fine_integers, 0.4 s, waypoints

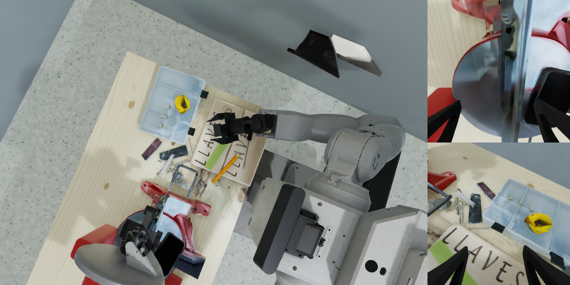R 370 -176 170, 73 37 -58, 51 -85 10, 66. L 460 261 176, 4 3 -100, -100 2 -4, 89. Camera 318 -71 1494, 2 -5 -100, -93 -38 0
36971,-17576,16952,-25459,-7819,-13500,6554,45975,26090,17583,-21707,22027,-81,8917

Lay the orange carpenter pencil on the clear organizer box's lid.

31888,-13193,15973,-24407,-11590,-10471,5306,45975,26090,17583,-21707,22027,-81,8917
